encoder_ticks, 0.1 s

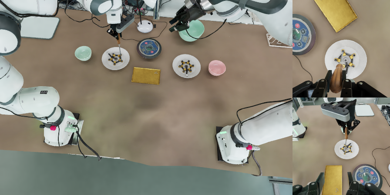R joints 34 -5 -1 -118 50 128 -84, 452 -86 419, -2 71 -71, 100 2 0, 49. L joints 14 9 -50 -114 11 119 84, 489 214 276, 2 3 -100, -82 57 0, 23. Camera -230 -12 1044, 40 3 -92, 9 -100 1
2432,1990,2034,703,2616,3506,1087,49,2204,2152,1479,755,2170,3403,3008,23

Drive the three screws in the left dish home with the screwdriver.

2432,1990,2034,703,2616,3506,1087,48,2251,2130,1444,718,2155,3434,3444,0
